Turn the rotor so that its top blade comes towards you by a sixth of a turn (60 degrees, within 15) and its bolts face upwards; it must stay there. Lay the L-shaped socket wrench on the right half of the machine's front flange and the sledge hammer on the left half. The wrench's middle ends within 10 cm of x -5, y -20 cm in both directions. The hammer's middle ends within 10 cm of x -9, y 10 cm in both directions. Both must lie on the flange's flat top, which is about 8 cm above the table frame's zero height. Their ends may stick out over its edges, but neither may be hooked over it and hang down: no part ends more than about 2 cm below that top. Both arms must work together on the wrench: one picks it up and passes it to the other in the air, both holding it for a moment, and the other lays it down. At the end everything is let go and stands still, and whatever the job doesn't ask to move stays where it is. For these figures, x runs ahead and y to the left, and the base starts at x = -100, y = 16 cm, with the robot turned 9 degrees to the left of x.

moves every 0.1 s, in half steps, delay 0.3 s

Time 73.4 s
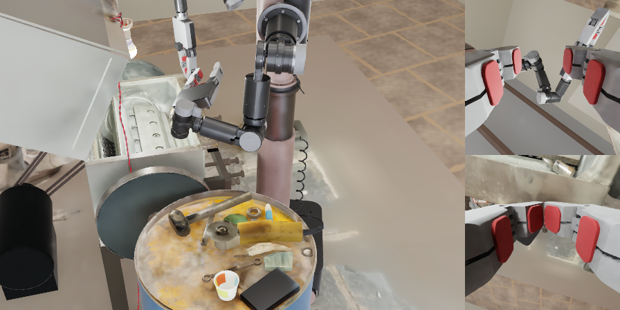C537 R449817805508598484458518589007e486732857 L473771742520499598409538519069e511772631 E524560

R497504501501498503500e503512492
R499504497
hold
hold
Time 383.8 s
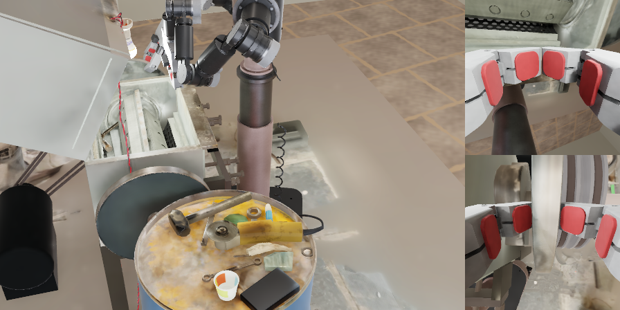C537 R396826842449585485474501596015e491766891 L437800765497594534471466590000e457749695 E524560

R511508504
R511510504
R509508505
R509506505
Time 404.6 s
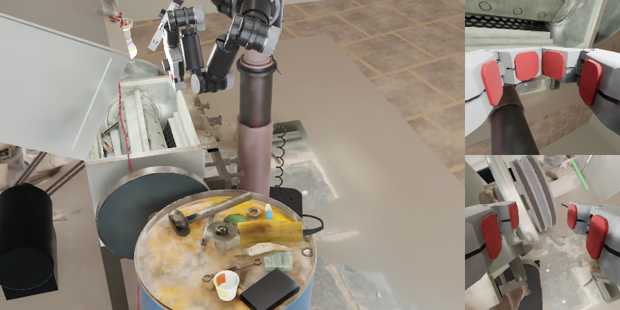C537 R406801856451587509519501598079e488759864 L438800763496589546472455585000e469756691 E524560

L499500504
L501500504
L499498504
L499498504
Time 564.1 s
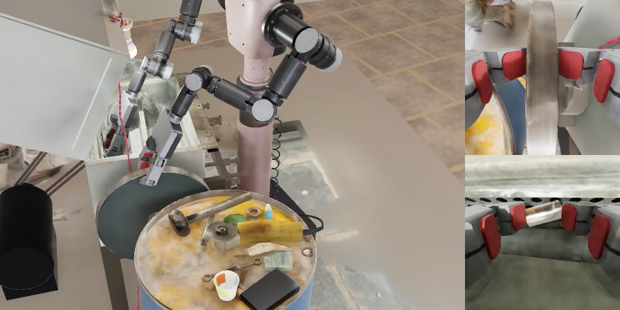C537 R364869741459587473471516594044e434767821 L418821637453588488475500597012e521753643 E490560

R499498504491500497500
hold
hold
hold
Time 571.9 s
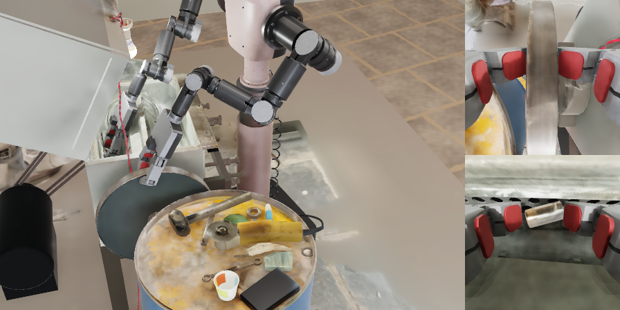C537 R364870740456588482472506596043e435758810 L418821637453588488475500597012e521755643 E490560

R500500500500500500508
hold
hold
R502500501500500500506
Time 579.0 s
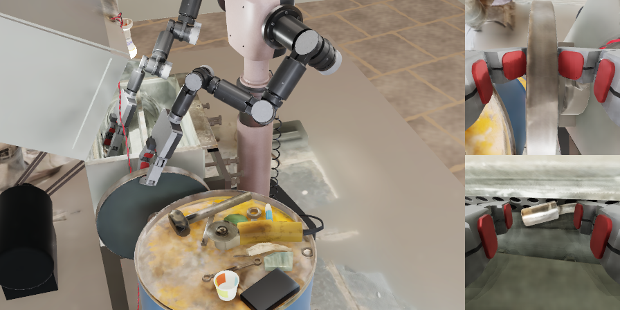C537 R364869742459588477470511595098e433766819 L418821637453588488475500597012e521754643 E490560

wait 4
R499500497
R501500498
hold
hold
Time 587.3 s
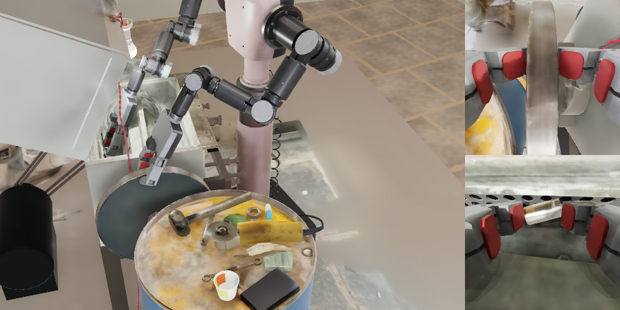C537 R364870744459588476470512595050e433768822 L417821637453588488475500597012e521754643 E490560

R499498504
R499498504
hold
hold
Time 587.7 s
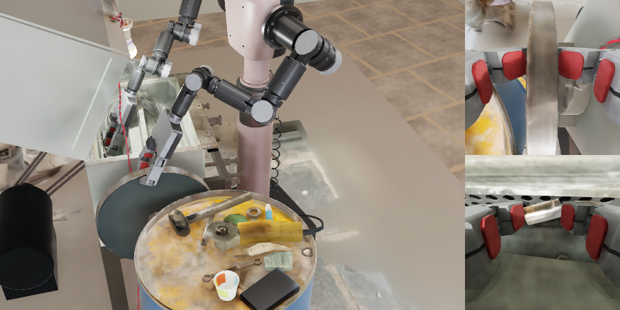C537 R363870745459588476470512595050e432769823 L417821637453588488475500597012e521754643 E490560

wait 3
R499500502
R499500504
hold
hold
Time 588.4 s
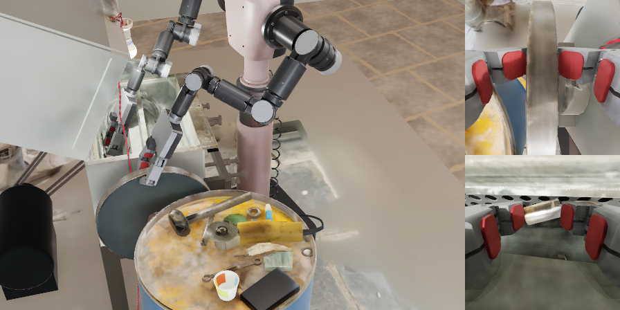C537 R363870745459588476470512595050e432769824 L417821637453588488475500597012e521754643 E490560

R499500502
R499500504
R498500506
hold
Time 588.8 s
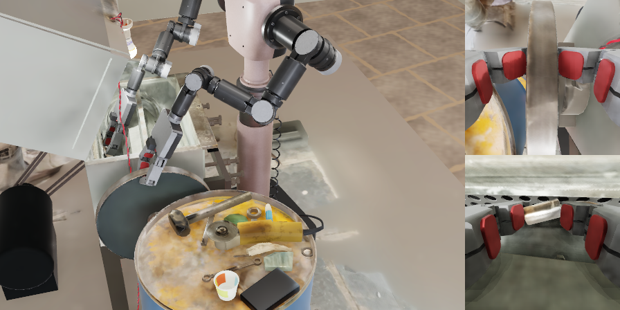C537 R363870745459588476470512595050e432770824 L417821637453588488475500597012e521754643 E490560

hold
hold
hold
hold
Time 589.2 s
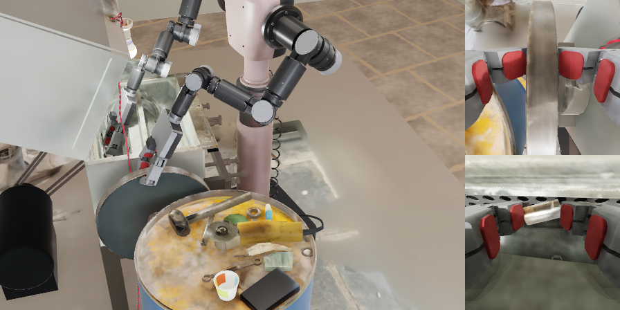C537 R363870746459588476470512595050e432770825 L417821637453588488475500597012e521754643 E490560

R501498498500500500529
R503496499500500500529
R503496497500500500508
hold
R501496496
R501496498
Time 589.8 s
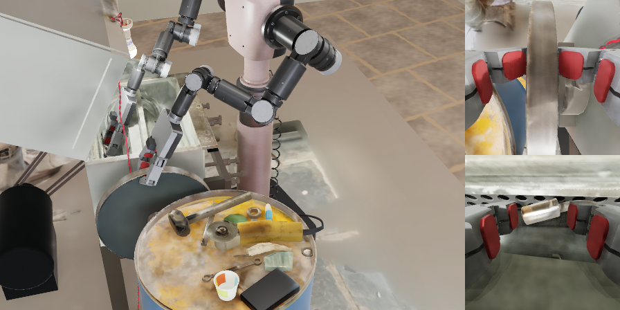C537 R363870747459588477470511595077e432770825 L417821637453588488475500597012e521754643 E490560

R501496498
R503496497
R501498496
hold
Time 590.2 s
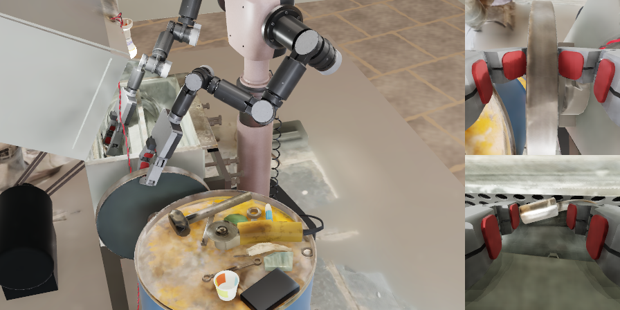C537 R363870748459588477470511595076e432770825 L417821637453588488475500597012e521754643 E490560

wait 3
R501498498504500501500
R501496496506502502500
R502496494
R501498496503502503500
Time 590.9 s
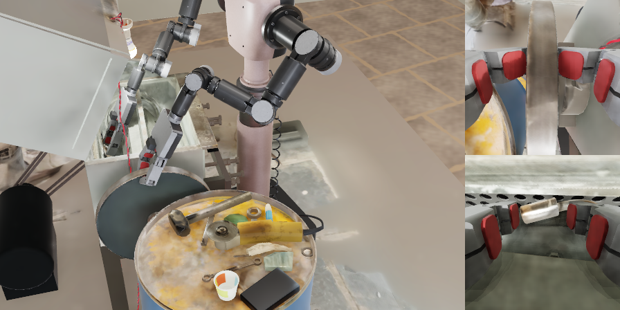C537 R363870747459588478470510595076e432770825 L417821637453588488475500597012e521754643 E490560

R499498496505504504500
R501498496
R499496496506502502500
R499496496508502503500
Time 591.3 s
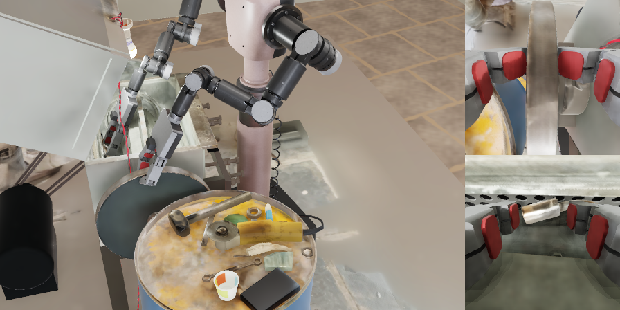C537 R363869747457588481472507596076e433768821 L417821637453588488475500597012e521754643 E490560

R501496496
R501496498
R498498499
hold
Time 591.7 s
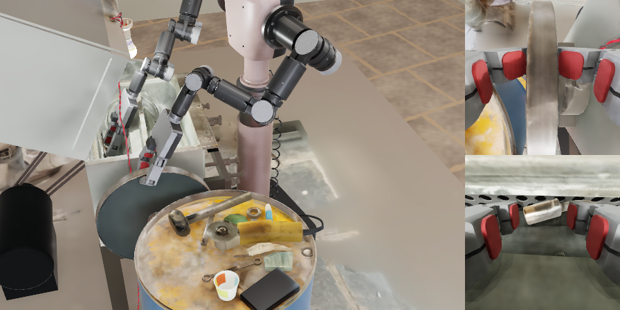C537 R363869746456588484474504596076e434764816 L417821637453588488475500597012e521754643 E490560

hold
hold
hold
hold
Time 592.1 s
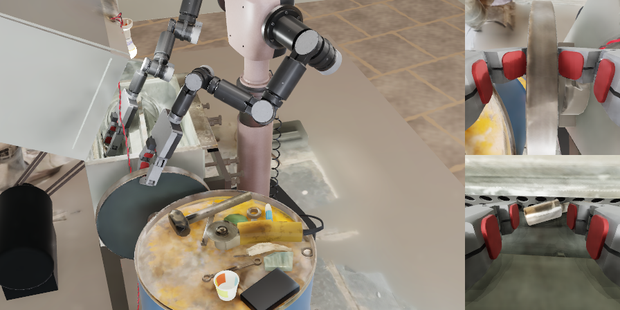C537 R363869746456588485473503596076e434763815 L417821637453588488475500597012e521754643 E490560

R500500500502502501500
R500502500504502501500
R499500497506502502500
R499502497506504502500
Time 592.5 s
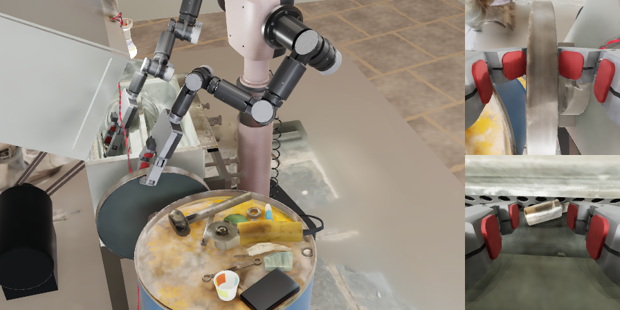C537 R363869746456588485474503597076e435762814 L417821637453588488475500597012e521754643 E490560

R499500497
R496498501506502502500
R496498501e502514488 Le495520496
Re499516496 Le499518497
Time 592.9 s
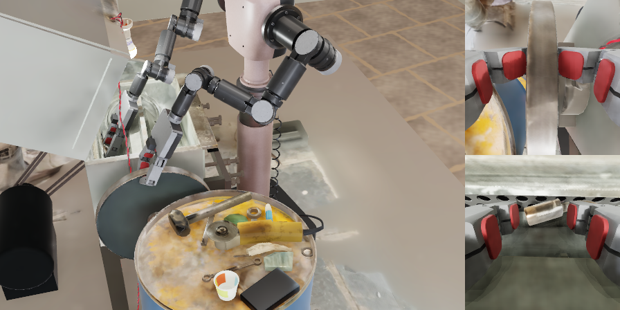C537 R363870745454588488475500597076e437756807 L417821637453588488475500597012e521755643 E490560

hold
L503496499
R499500504 L503496499
L502496501
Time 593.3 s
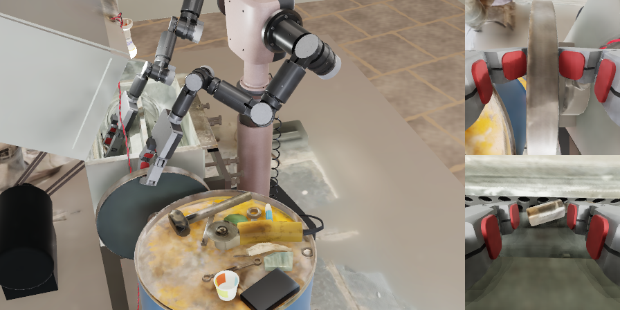C537 R363869744454588490476499597076e437756805 L418821637453588488475500597011e520757643 E490560

L500496500
hold
hold
hold
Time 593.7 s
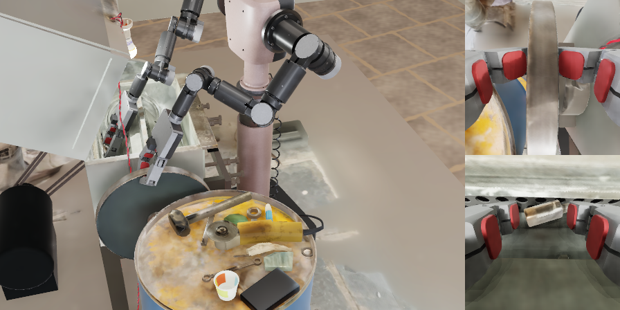C537 R363869745454588491476498597076e437756805 L418821637453587488475500597012e520757643 E490560

hold
R498502499
R498504499
R500504500
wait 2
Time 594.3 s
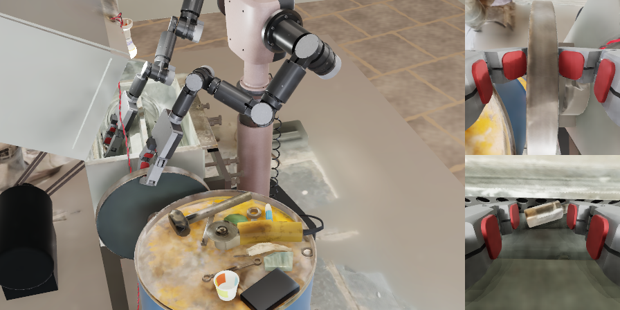C537 R363869745454588491476498597076e437756805 L418821637453587488475500597012e520757643 E490560

hold
hold
R498502499
hold
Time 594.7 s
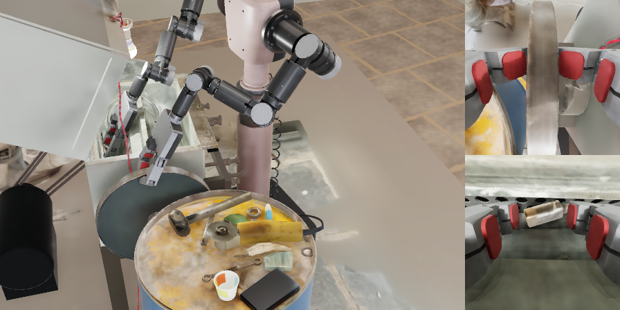C537 R363870745454588491476498597076e437755804 L418821637453587488475500597012e520757643 E490560

R498502499
R498504499
hold
hold
hold
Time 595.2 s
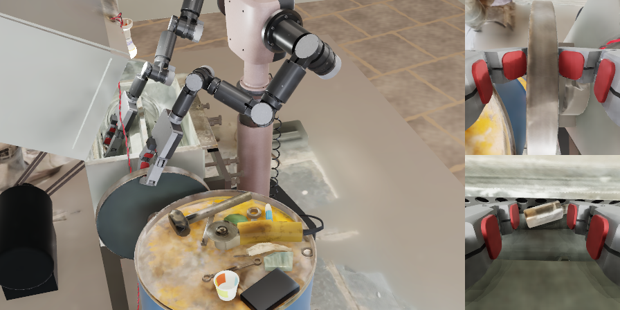C537 R362870745454588490476498597076e437755804 L418821637453587488475500597012e520757643 E490560

hold
hold
hold
R498502499
hold
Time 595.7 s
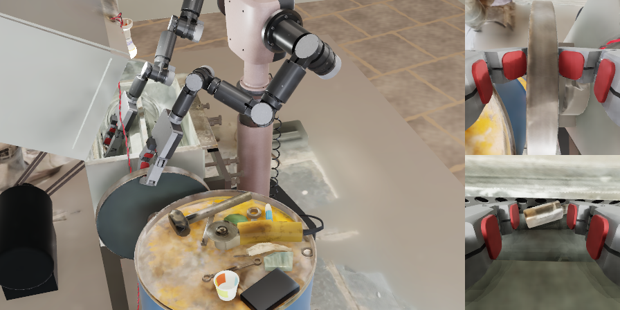C537 R362870745454588490476498597076e437755804 L418821637453587488475500597012e520757643 E490560

hold
hold
hold
hold
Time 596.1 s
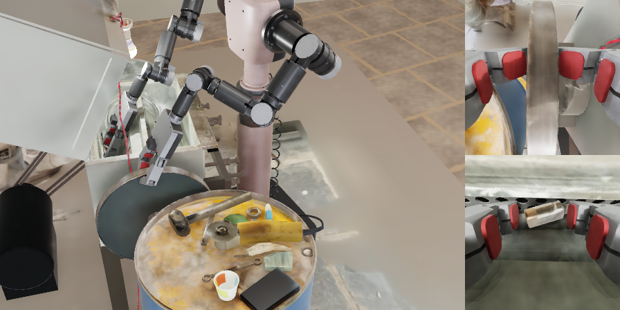C537 R362870745454588490476498597076e438754804 L418821637453587488475500597012e520757643 E490560

hold
R500504500
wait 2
R499504497
R498504499
R499504497
hold
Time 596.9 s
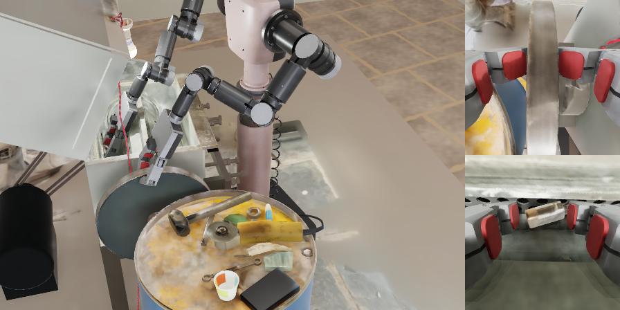C537 R362870745454588490476498597076e438754803 L418821637453588488475500597012e520757643 E490560

hold
R501502498500500500472
R500502500500500500472
hold
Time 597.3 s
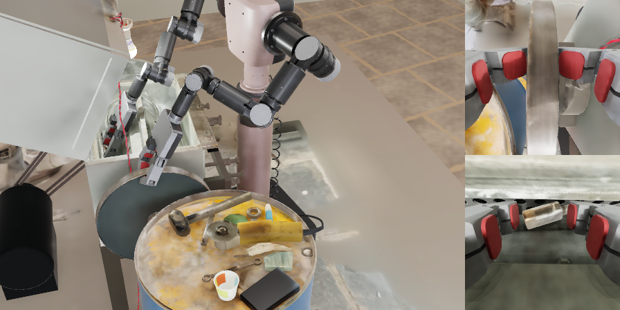C537 R362870745454588491476498597076e437755803 L418821637453588488475500597011e519757643 E490560

R501500498500500500506
hold
R500500500500500500510
R500500500
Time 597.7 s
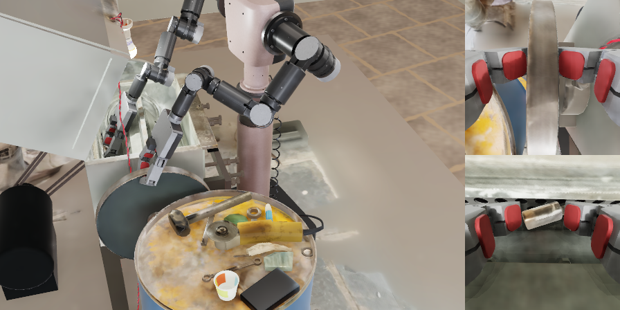C537 R362870745454588491476498597050e438755803 L418821637453588488475500597011e519758643 E490560

R500500500500500500509
hold
hold
R500502500500500500505
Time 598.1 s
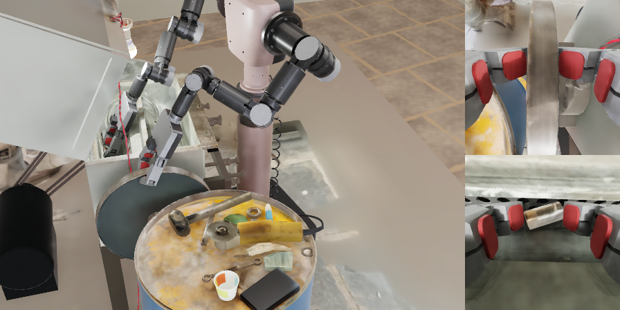C537 R362870744454588490475498597048e438755803 L418821637453588488475500597011e519758643 E490560

R500502500500500500505
R500502500500500500506
R500500500496500499500
R500498500494500498500
R501494503494500498500 L503496499
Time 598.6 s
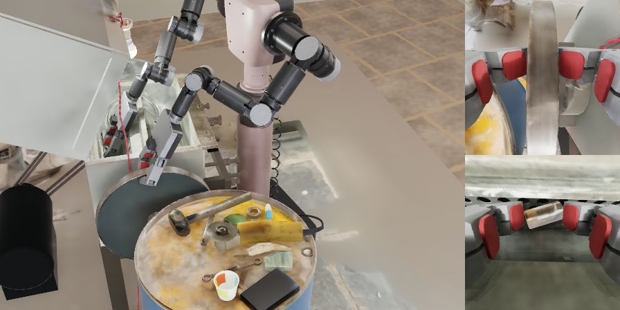C537 R362870744454588490475498597049e438755803 L418821637453588488475500597011e519757643 E490560

R502498501492500499500
R502496505492500499500
R502494505494500498500e483568564
R501498498492500497500 L500504500
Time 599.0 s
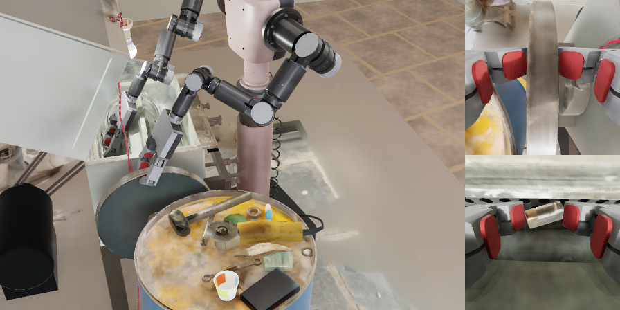C537 R362870744455588487476502597048e437755806 L418821637453588488475500597012e520756643 E490560

R499502502492500499500 L500506500
R500500500500500500500 L500506500
R500500500500500500500 L500506500
R501496496 L501506498
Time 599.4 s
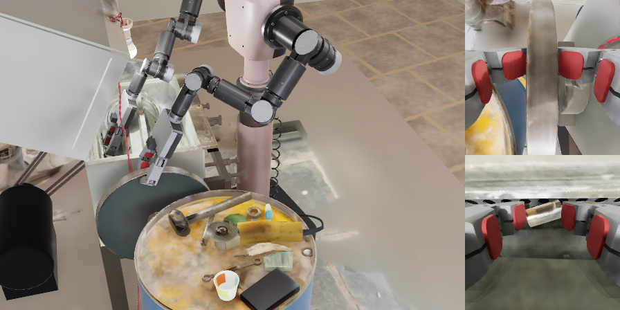C537 R363868743456588483476507597047e435762814 L418821637454588488475500597012e520754643 E490560

R499504502 L500504500
L500506500
L501504498
hold
